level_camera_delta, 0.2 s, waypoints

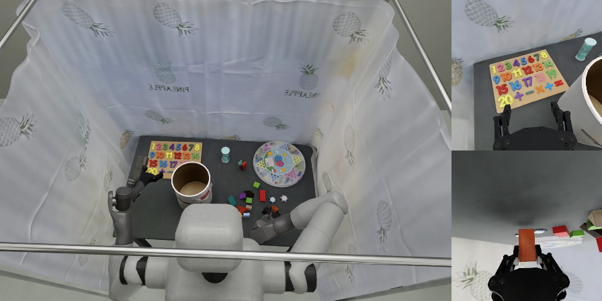R 236 1310 467, 37 71 60, -85 0 52, 29. L -339 1155 605, 23 58 78, 96 1 -29, 72. Camera 1366, 0 85 53, 100 0 0

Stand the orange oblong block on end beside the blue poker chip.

R499512499500500500489
